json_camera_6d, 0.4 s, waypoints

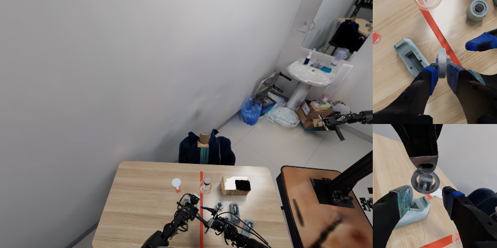R 79 506 1043, -82 -42 38, 51 -85 15, 33. L 46 488 1040, 35 20 92, 82 41 -40, 9. Camera 1278, -1 -69 -73
{"right": {"position": [0.079, 0.506, 1.043], "rotation": [-0.259, -0.311, -0.914, 0.506, -0.850, 0.146], "gripper": 0.033}, "left": {"position": [0.046, 0.488, 1.040], "rotation": [0.450, -0.893, 0.019, 0.822, 0.405, -0.401], "gripper": 0.009}}

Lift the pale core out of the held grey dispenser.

{"right": {"position": [0.068, 0.507, 1.051], "rotation": [-0.199, -0.475, -0.857, 0.541, -0.782, 0.308], "gripper": 0.033}, "left": {"position": [0.047, 0.487, 1.040], "rotation": [0.448, -0.894, 0.019, 0.822, 0.404, -0.401], "gripper": 0.000}}
